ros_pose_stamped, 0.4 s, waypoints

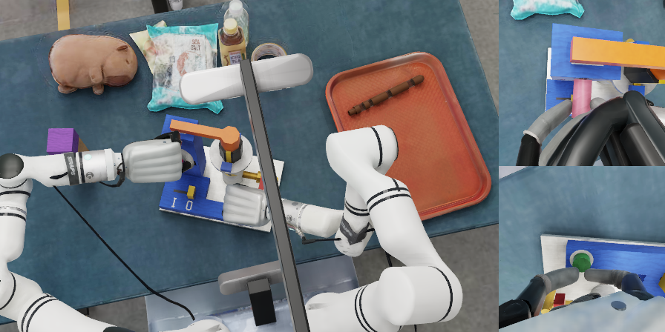R 289 -22 60, 13 -4 -99, 33 94 1, 5, tips 4 100 114, -12 108 146, -14 79 83, -30 81 74, -49 81 77. L 390 101 252, 31 -31 -90, -36 -91 19, 16, tips 3 94 119, 26 112 142, 27 71 84, 38 79 72, 51 86 60. Camera -53 46 1417, 31 -7 -95, -22 -98 0
right_pose: {position: {x: 0.2886, y: -0.0217, z: 0.0602}, orientation: {x: 0.168, y: 0.983, z: -0.008, w: 0.069}}
right_gripper: {position: 0.0053}
right_thumb: {thumb_x: 0.0037, thumb_y: 0.1003, thumb_z: 0.1141}
right_index: {index_x: -0.0122, index_y: 0.1082, index_z: 0.1457}
right_middle: {middle_x: -0.0144, middle_y: 0.0787, middle_z: 0.0828}
right_ring: {ring_x: -0.0303, ring_y: 0.0810, ring_z: 0.0740}
right_little: {little_x: -0.0492, little_y: 0.0807, little_z: 0.0768}
left_pose: {position: {x: 0.3898, y: 0.1014, z: 0.2519}, orientation: {x: 0.961, y: -0.162, z: 0.182, w: 0.130}}
left_gripper: {position: 0.0165}
left_thumb: {thumb_x: 0.0031, thumb_y: 0.0941, thumb_z: 0.1186}
left_index: {index_x: 0.0264, index_y: 0.1120, index_z: 0.1423}
left_middle: {middle_x: 0.0273, middle_y: 0.0711, middle_z: 0.0841}
left_ring: {ring_x: 0.0379, ring_y: 0.0793, ring_z: 0.0718}
left_little: {little_x: 0.0511, little_y: 0.0858, little_z: 0.0595}

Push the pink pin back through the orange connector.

right_pose: {position: {x: 0.2887, y: -0.0216, z: 0.0602}, orientation: {x: 0.168, y: 0.983, z: -0.008, w: 0.069}}
right_gripper: {position: 0.0046}
right_thumb: {thumb_x: 0.0036, thumb_y: 0.1001, thumb_z: 0.1146}
right_index: {index_x: -0.0122, index_y: 0.1083, index_z: 0.1457}
right_middle: {middle_x: -0.0144, middle_y: 0.0786, middle_z: 0.0829}
left_pose: {position: {x: 0.3909, y: 0.1011, z: 0.2522}, orientation: {x: 0.961, y: -0.166, z: 0.180, w: 0.131}}
left_gripper: {position: 0.0380}
left_thumb: {thumb_x: 0.0032, thumb_y: 0.0940, thumb_z: 0.1188}
left_index: {index_x: 0.0264, index_y: 0.1121, index_z: 0.1423}
left_little: {little_x: 0.0512, little_y: 0.0858, little_z: 0.0596}
